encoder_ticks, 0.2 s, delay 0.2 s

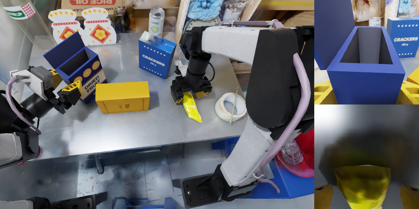R joints 3 114 75 -63 1 -3, 306 -213 21, -20 -2 -98, 12 -99 0, 73. L joints 10 99 19 73 53 6, 355 162 128, 74 -67 -8, -67 -74 -1, 50. Camera 59 -8 551, 40 -15 -91, -16 -98 9
2084,3340,2898,1333,2059,2013,73,2163,3179,2262,2879,2646,2116,50

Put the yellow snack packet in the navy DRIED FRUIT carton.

2081,3355,2889,1358,2057,2019,74,2164,3179,2262,2880,2637,2117,39
